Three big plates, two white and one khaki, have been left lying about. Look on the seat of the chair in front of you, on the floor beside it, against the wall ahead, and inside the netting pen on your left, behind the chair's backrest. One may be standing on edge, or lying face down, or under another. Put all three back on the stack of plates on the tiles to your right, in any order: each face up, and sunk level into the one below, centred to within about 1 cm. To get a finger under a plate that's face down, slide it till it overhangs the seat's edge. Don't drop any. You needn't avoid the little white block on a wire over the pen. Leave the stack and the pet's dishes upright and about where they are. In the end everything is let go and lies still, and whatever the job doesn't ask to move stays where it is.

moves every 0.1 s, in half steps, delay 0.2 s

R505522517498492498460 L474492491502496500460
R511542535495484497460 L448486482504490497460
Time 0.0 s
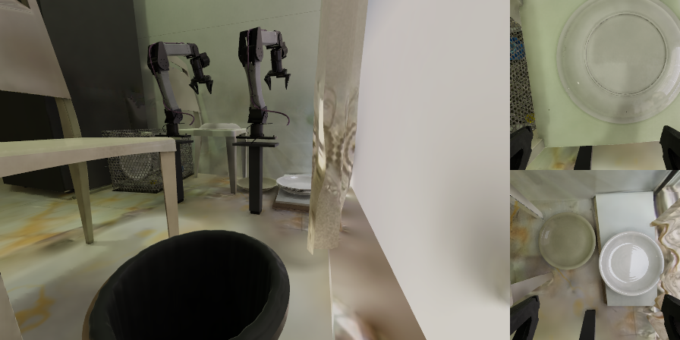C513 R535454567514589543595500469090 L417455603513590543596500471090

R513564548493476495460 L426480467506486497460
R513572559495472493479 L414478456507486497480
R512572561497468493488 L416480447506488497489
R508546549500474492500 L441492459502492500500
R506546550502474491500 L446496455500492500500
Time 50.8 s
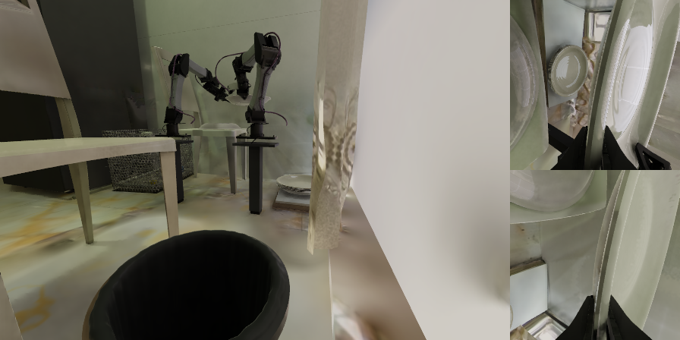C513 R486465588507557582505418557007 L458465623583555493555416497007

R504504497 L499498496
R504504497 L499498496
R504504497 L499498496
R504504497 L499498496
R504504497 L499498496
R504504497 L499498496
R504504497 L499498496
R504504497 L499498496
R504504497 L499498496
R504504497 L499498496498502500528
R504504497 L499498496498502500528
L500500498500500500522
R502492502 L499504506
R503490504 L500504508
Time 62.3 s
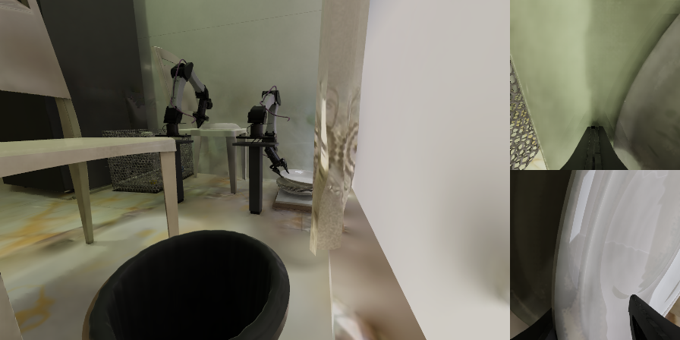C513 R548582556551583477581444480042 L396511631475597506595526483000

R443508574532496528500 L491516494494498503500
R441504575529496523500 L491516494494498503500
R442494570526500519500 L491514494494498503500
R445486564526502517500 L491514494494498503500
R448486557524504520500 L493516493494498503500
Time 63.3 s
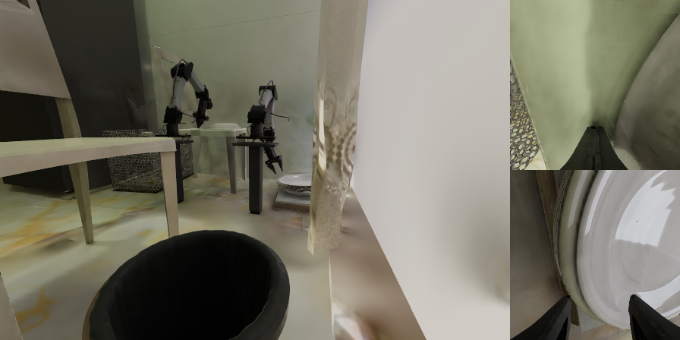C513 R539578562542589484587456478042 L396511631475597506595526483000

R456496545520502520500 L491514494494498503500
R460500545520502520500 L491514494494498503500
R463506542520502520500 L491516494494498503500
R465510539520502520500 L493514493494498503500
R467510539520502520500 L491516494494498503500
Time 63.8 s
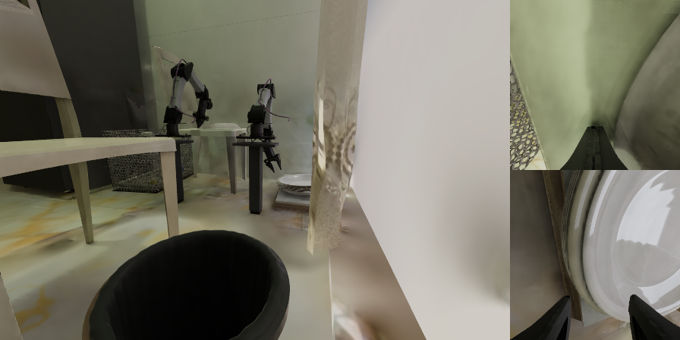C513 R537576562542589484587455478042 L396511631475597506595526483000

R467510541520502520500 L491516494494498503500
R468510543520502520500 L491514494494500503500
R468510543520502520500 L493514493494498503500
R473508538518502519500 L491516494494498503500
R477508529513500516500 L493516493494498503500
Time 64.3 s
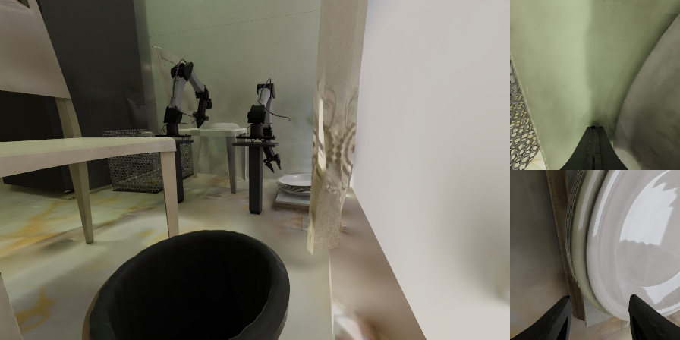C513 R536576563540590485587457477042 L396511631475597506595526483000

R483506518509500513500 L493516493494498503500
R488506511504500509500 L491516494494498503500
R493504505 L491514494494498503500
L491516494494498503500
L493514493494498503500
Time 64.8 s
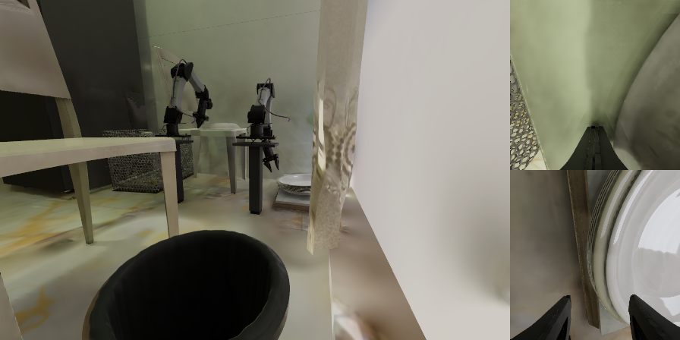C513 R533577567534594491590465474042 L396511631475597506595526483000

R501500494 L491516494494498503500
R501500494 L491516494494498503500
R501500494 L491516494494498503500
R501500494 L491516494494498503500
R501500494 L491516494494498503500
R501500494 L491516494494498503500
R501500496 L491516494494498503500
R501500496 L491514494494498503500
R501500496 L493514493494498503500
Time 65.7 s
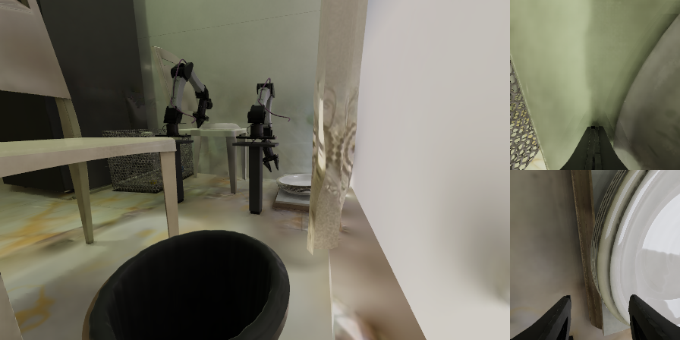C513 R532577568533594492590466473042 L396511631475597506595526483000

L493514493494498503500
L491516494494498503500
R518510511498514498523 L491516494494498503500
R537522523498528500523 L493514493494498503500
R549532533498542500512 L491514494494498503500
R555544520494550501500 L491516494494498503500
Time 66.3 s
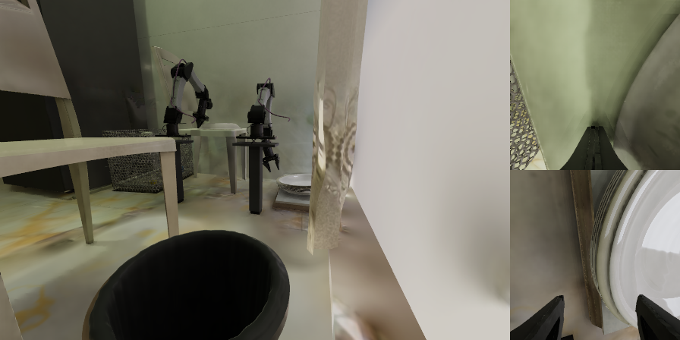C513 R533577568533594491590466473052 L396511631475597506595526483000

R547550499489552504500 L491516494494498503500
R541550492485552507500 L491516494494498503500
R540550494485552507500 L491516494494498503500
R540548496487552509500 L493514493494498503500
R519558484487538509500 L493514493494498503500
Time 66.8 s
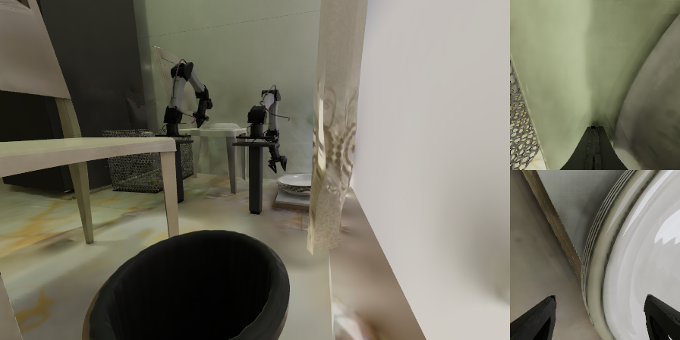C513 R545583581531594485577466446064 L396511631475597506595526483000

R498568470487524509500 L491516494494498503500
R482560459487512509500 L491516494494498503500
R480556461489508508500 L491514494494500503500
R485548476493504507500 L493514493494498503500
R489542488497504507500 L493516493494498503500
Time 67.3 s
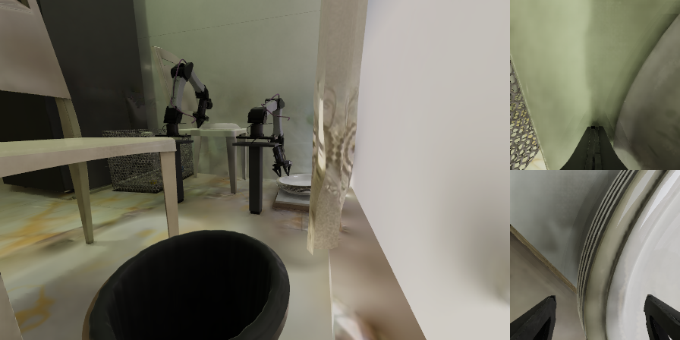C513 R550591582527593476567465434064 L396511631475597506595526483000

R488540490497502507500 L491516494494498503500
R484532489497502507500 L491516494494498503500
R480526494497502507500 L491516494494498503500
R477520496497502507500 L493516493494498503500
R473518499497502505500 L491516494494498503500
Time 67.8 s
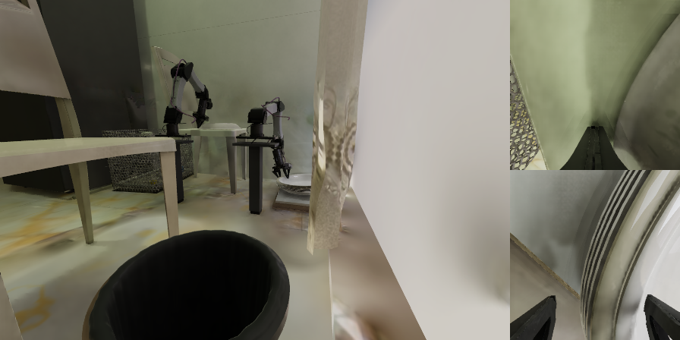C513 R550595582526593476566464434064 L396511631475597506595526483000

R475520497497502507500 L491516494494498503500
R474518501497500507500 L491514494494500503500
R472518501499500506500 L493514493494498503500
R474520501499500506500 L491516494494498503500
R472520503500500508500 L493516493494498503500
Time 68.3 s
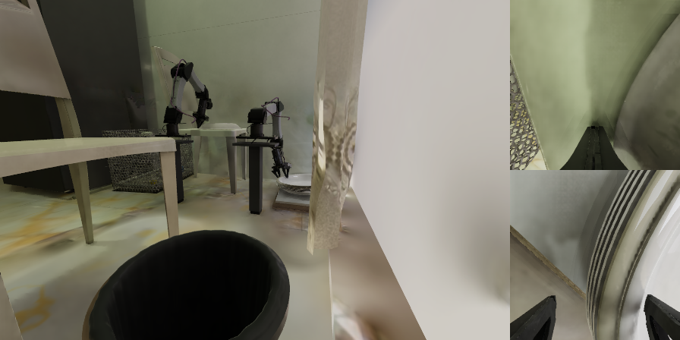C513 R549594583526593474565463434064 L396511631475597506595526483000

R473520505500500508500 L493514493494498503500
R474520503502500508500 L491514494494498503500
R476522501502500508500 L491514494494498503500
R477524498502500508500 L491516494494498503500
R477524498502500508500 L491514494494498503500
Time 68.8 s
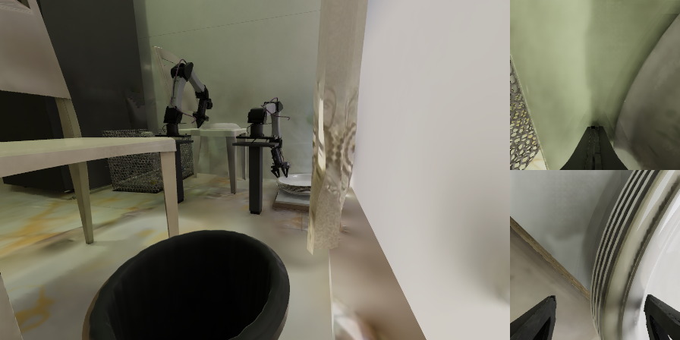C513 R548594584527592473565462434064 L396511631475597506595526483000

R477524498502500508500 L491516494494498503500
R480522500502500508500 L491516494494498503500
R480522500502500510500 L491516494494498503500
R480520500502500510500 L493516493494498503500
R480520500504500509500 L491516494494498503500
R479520498504500509500 L491516494494498503500
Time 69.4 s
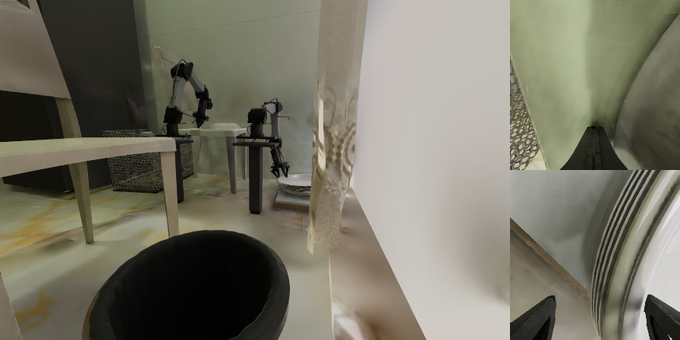C513 R548594584528592472565461435065 L396511631475597506595526483000

R482520500504500509500 L491514494494498503500
R479520498504500509500 L493514493494498503500
R479520498504500509500 L493514493494498503500
R479520498504500509500 L491514494
R479520496502500510500 L491516494494498503500
R479520498502500510500 L491516494494500503500
R483496487512498520500 L493516493494498503500
R486472478524494530500 L493516493494498503500
R487466474535492542500 L491514494494498503500
R497462484540490547500 L491514494494498503500
R529468511546490538500 L493516493494498503500
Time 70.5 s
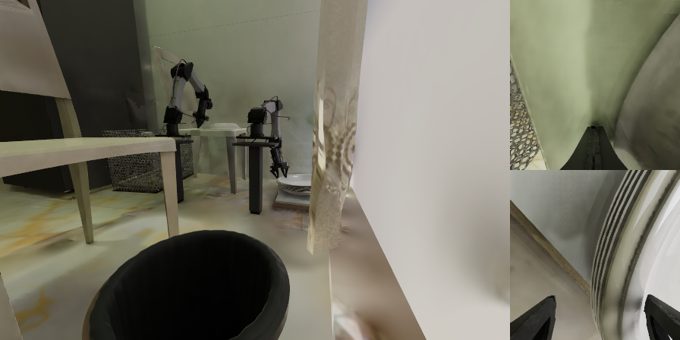C513 R545593579521595476569468435065 L396511631475597506595526483000

R536472517549486533500 L493514493494498503500
R536484515547484530500 L491514494494498503500
R531490514542484528500 L491516494494498503500
R526490517532486518500 L493516493494498503500
R519496513520488508500 L493516493494498503500
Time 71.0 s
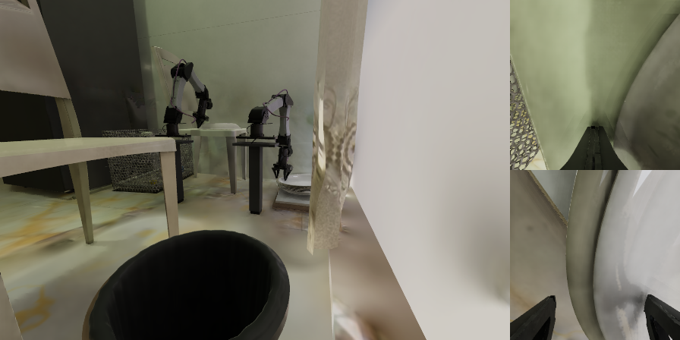C513 R544593574494600496573501432065 L396511631475597506595526483000

R515504505511490502500 L491514494494500503500
R512506500506492499500 L491516494494500503500
R513506502504496499495 L493514493494498503500
R510508500504498499495 L491516494494498503500
R510508500504498499494 L491516494494498503500
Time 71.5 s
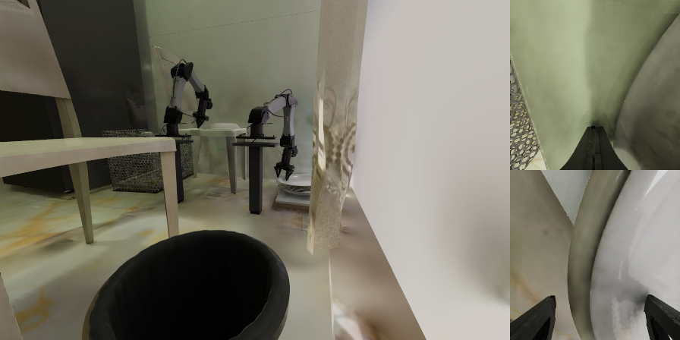C513 R546592576486599507576515436064 L396511631475597506595526483000

R507508503504496499494 L491516494494498503500
R503506506506496499494 L493514493
R498506511506496501494 L491516494494498503500
R494504513506496501494 L491516494494498503500
R491504516506496501494 L491516494494498503500
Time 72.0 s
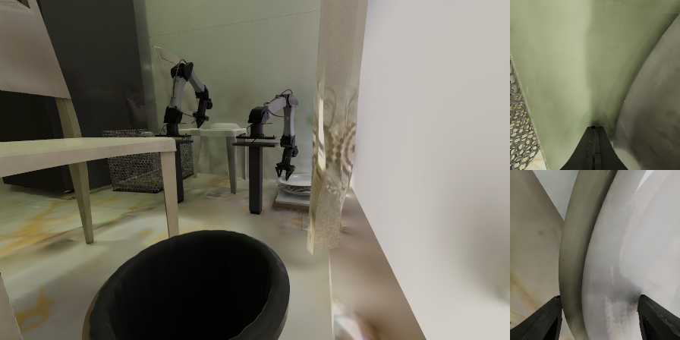C513 R547593575487599506575514436054 L396511631475597506595526483000

R489504516507496503495 L493514493494498503500
R489504516509496502495 L493514493494498503500
R489504516509498504507 L491516494494498503500
R489504516509498504500 L491514494494498503500
R489504516509498504500 L491516494494498503500
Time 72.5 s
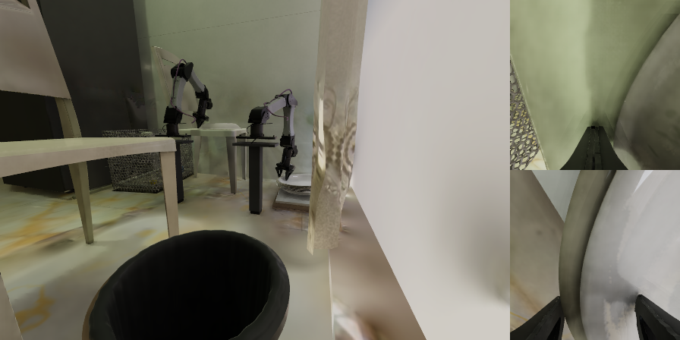C513 R547593575488599505576512436051 L396511631475597506595526483000

R489504516509498504500 L491516494494498503500
R489504516509498504500 L493514493
R489504516509498504500 L493514493494498503500
R489504516509498504500 L493516493494498503500
R489504516509498504500 L491516494494500503500
R489504516509498504500 L491514494494500503500
R489504516509498504500 L491516494494498503500
R489504516509498504500 L493516493494498503500
R489504516509498504500 L493516493494498503500
R489504516509498504500 L491514494494498503500
R489504516509498504500 L491516494494498503500
R489504516509498504500 L491514494494498503500
R494498509509498504514 L491516494494498503500
R500492500509498504512 L493516493494498503500
R500470500509498502507 L491516494494498503500
R503450495506498501500 L493514493494498503500
R532444486500494492495 L493516493494498503500
R569442478496490480495 L491516494494498503500
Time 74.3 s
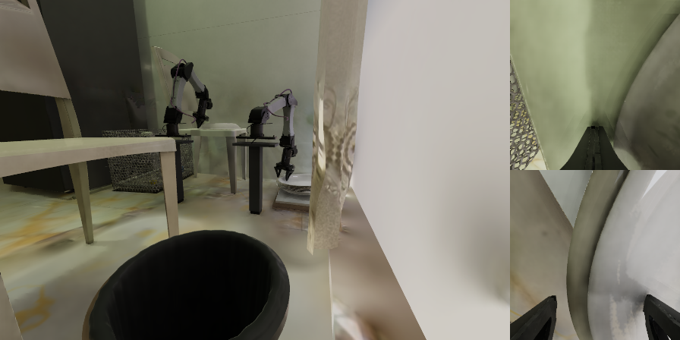C513 R545592575486599507576515437063 L396511631475597506595526483000

R595446475492486471494 L491514494494500503500
R611450462487486464494 L491516494494498503500
R614452449482484461494 L491516494494498503500
R607454451480484461494 L493516493494498503500
R610452450480484459494 L493516493494498503500
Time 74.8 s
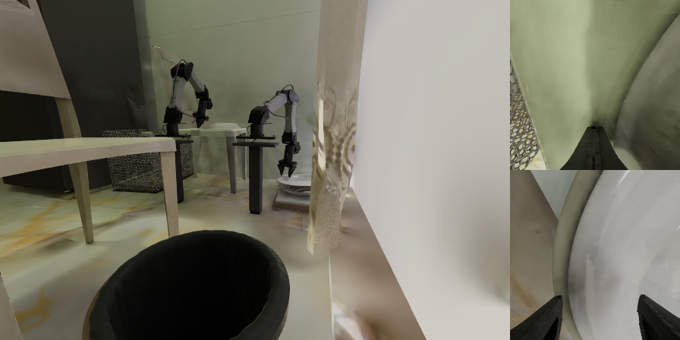C513 R551587574491599507580512441055 L396511631475597506595526483000

R614450449479482457494 L491514494494498503500
R607452453482484461494 L491516494494498503500
R615452451481484457494 L493516493494498503500
R619452452481482453494 L493516493494498503500
R608454459483486456494 L491514494494498503500
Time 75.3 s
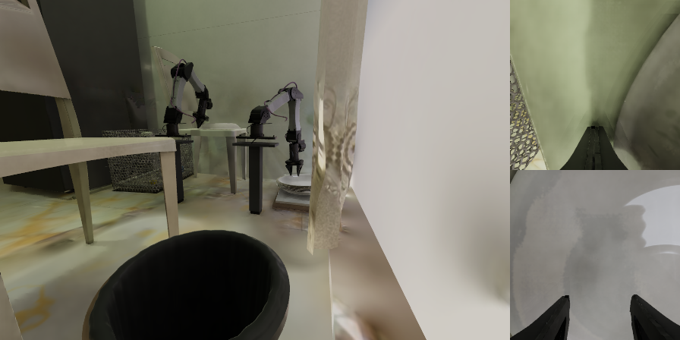C513 R566584566509600498586491449043 L396511631475597506595526483000

R614452457481486455494 L491516494494498503500
R622452456480484451494 L493514493494500503500
R608454461483488456494 L493516493494498503500
R612458456481486455494 L491516494494498503500
R612464450478486451494 L491516494494498503500
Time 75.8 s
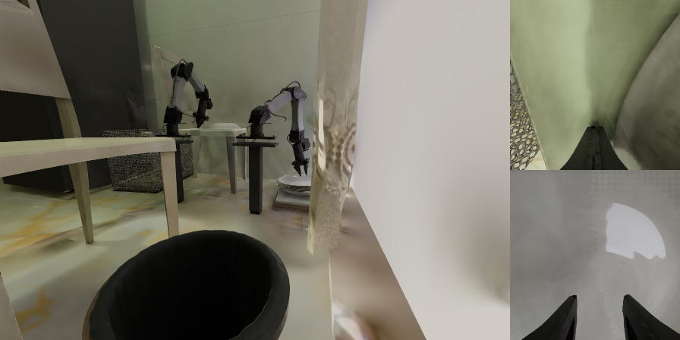C513 R580583560528596493587472460032 L396511631475597506595526483000

R593468453480488459494 L493516493494498503500
R593478445477490458494 L493516493494498503500
R592486439473488456494 L491514494494498503500
R603490435472486450494 L491516494494500503500
R611488433471486447494 L491516494494498503500
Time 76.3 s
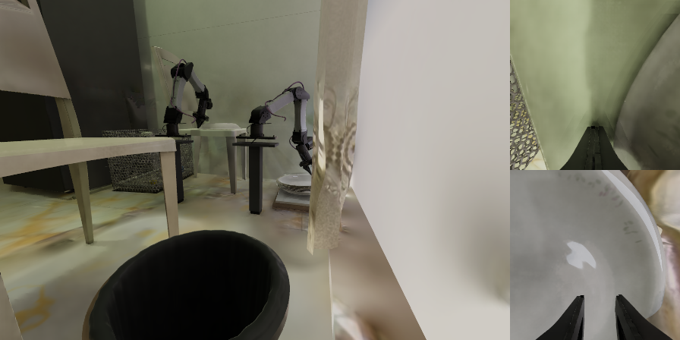C513 R594581556548588492583452470021 L396511631475597506595526483000

R616482439472486442494 L493516493494498503500
R622474448474486438494 L491514494494498503500
R602478460480492449495 L491514494494498503500
R579486466486498462495 L493516493494498503500
R558488472491504473495 L493516493494498503500
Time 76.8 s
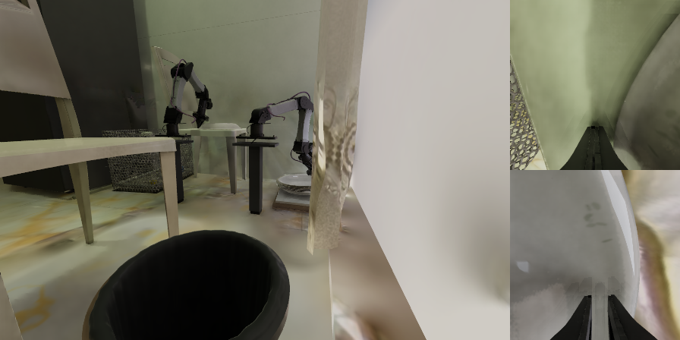C513 R607587548567573490572432488010 L396511631475597506595526483000

R550496474494506479495 L491516494494498503500
R544502473497510484500 L491514494494498503500
R535508469496512489500 L491514494494498503500
R522512467497512493500 L493514493494498503500
R514518467495512497500 L491516494494498503500
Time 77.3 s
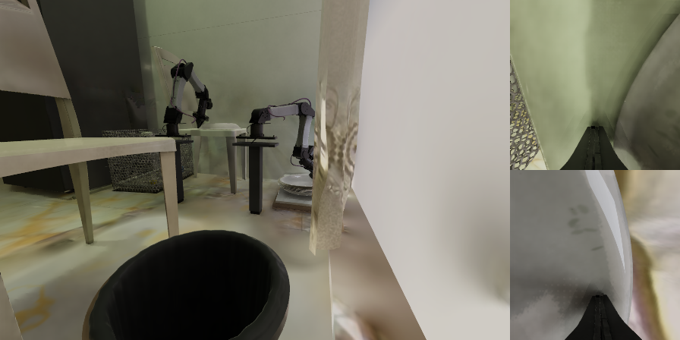C513 R612588549576564491564423494000 L396511631475597506595526483000

R500500500500500500507 L491514494494498503500
R500500500500500500500 L493516493494500503500
L493516493494498503500
R502500491 L491516494494498503500
R502498491 L493514493
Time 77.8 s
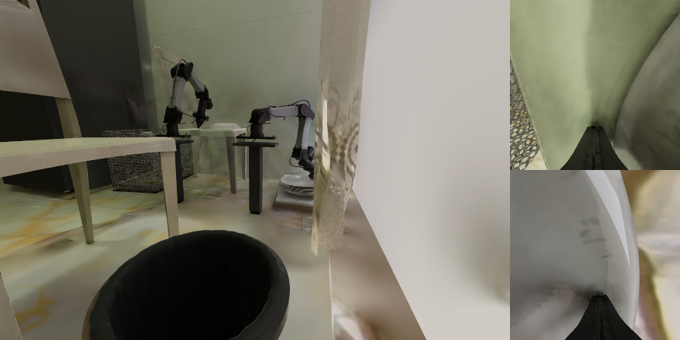C513 R612589551577563493563422494000 L396511631475597506595526483000

R502498491 L493514493494498503500
R488480492500502502504 L491516494494498503500
R474460493 L491516494494498503500
R456432503 L493516493494500503500
R463394519500506492500 L491516494494498503500
R470390534504512481500 L493514493494498503500
R467406531504520477500 L493516493494498503500
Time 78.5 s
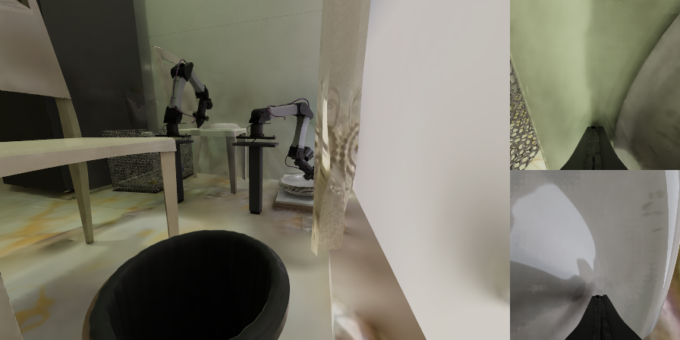C513 R601590550571570494570429498000 L396511631475597506595526483000

R454434515500526480500 L491516494494498503500
R472452493499526482500 L493516493494498503500
R474452491499530482500 L491516494494498503500
R471446499500532480500 L491516494494498503500
R456442503498532478500 L493514493494500503500
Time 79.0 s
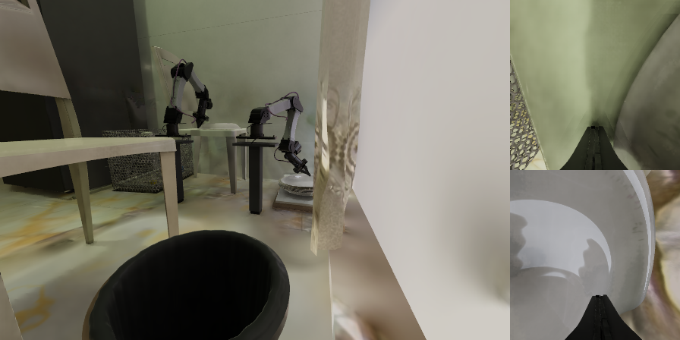C513 R588583558572569495569427498000 L396511631475597506595526483000

R470446504498526480500 L493516493494498503500
R469448498498528480540 L493516493494498503500
R464450493496530480540 L491514494494498503500
R451448497496532478538 L491514494494498503500
R468450502498524480515 L493516493494498503500
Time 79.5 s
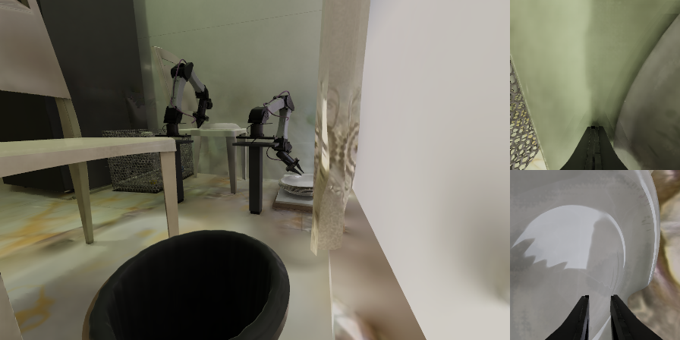C513 R576581561573567487566426492027 L396511631475597506595526483000

R468450502498526478508 L493516493
R465452501498528478500 L491516494494498503500
R451450508495528476500 L491514494494498503500
R465452507496522478500 L493514493494500503500
R462454495494522479500 L491514494494498503500
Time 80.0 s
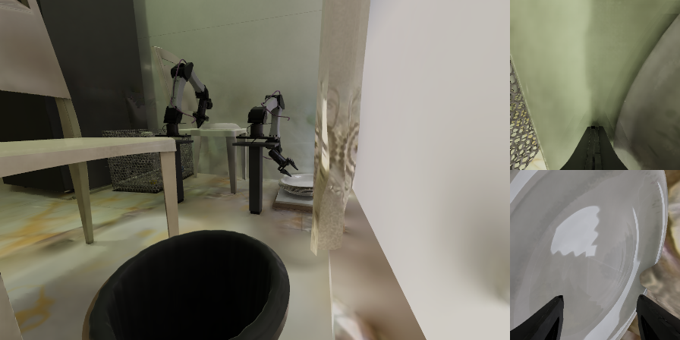C513 R563580564573565480563424486053 L396511631475597506595526483000

R458458486492524479500 L491516494494498503500
R446460492490524480500 L493516493494498503500
R459464490490516480500 L493514493494498503500
R457470478486518482500 L491514494494498503500
R453474468482520483500 L493516493494498503500
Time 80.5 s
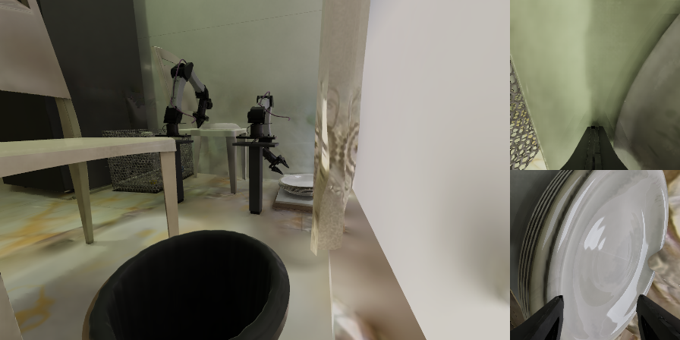C513 R549578572573563475559422478053 L396511631475597506595526483000

R447476480485520485500 L493516493494498503500
R454474484487514486500 L491514494494498503500
R471482479486510489500 L491516494494498503500
R489492476486508489500 L493514493494500503500
R498500480486506489500 L493516493494498503500
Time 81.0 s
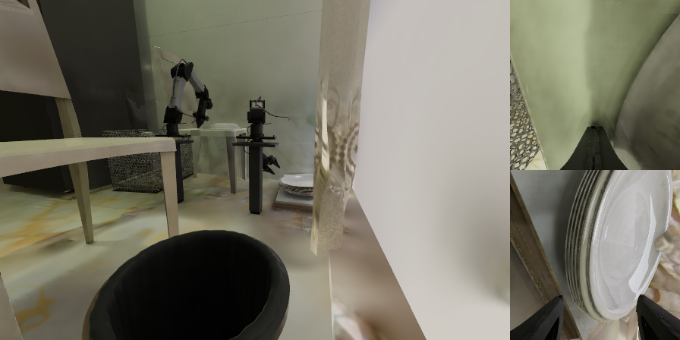C513 R537579574573561469555420474053 L396511631475597506595526483000

R501498484488502488500 L491516494494498503500
R504490489490500490500 L491516494494498503500
R508486490490498490500 L491516494494498503500
R515488491490498490500 L493514493494498503500
R517490491490496490500 L491514494494498503500
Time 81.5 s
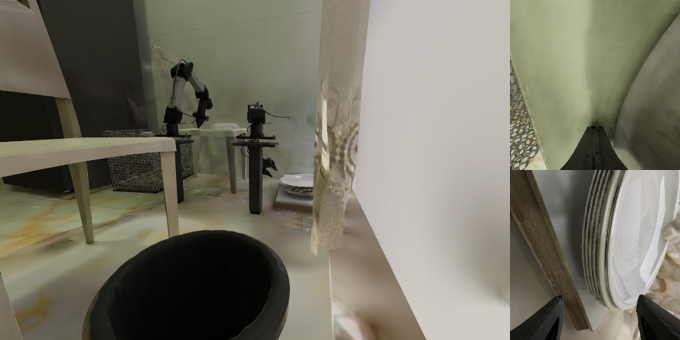C513 R533583573572559464553419473053 L396511631475597506595526483000

R517492491490496490500 L491516494494498503500
R517492491490496490500 L493516493494498503500
R515490495492496489500 L491516494494498503500
R515484495492496489500 L491514494494498503500
R515478495492496491500 L493516493494498503500
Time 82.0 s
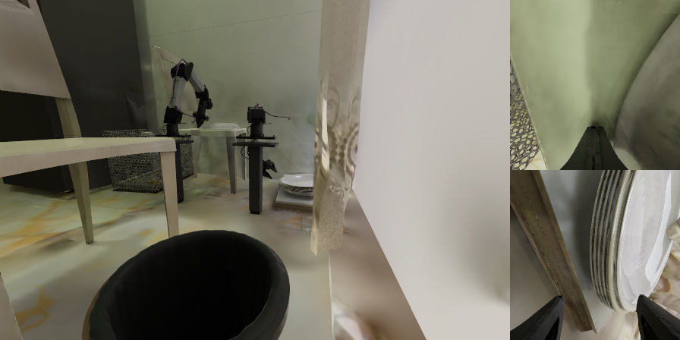C513 R533587572572559463553419474053 L396511631475597506595526483000

R517476495492496491500 L491516494494498503500
R518474497492496491500 L493514493494498503500
R518474497492496489500 L491514494494498503500
R518476497492496491500 L491516494494498503500
R516478499492496491500 L493516493494498503500
R513484502497496493500 L491514494494498503500
